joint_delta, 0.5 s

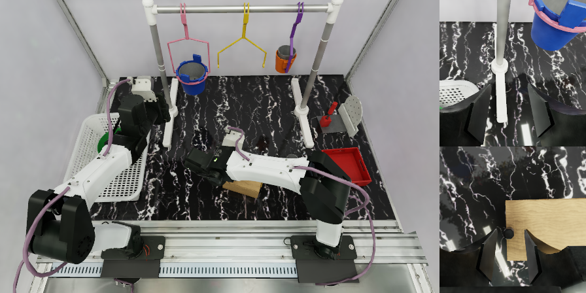R joints 64 110 83 -55 46 80, 253 -6 94, 69 -23 -69, -33 -94 -3, 39. L joints -12 77 49 12 -5 -7, 422 230 212, 95 -12 -28, -10 -99 10, 51. Camera -119 10 850, 51 2 -86, 0 -100 -2

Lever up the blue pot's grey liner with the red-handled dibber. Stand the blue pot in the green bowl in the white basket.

R464441505463486440501 L438580632500548577501
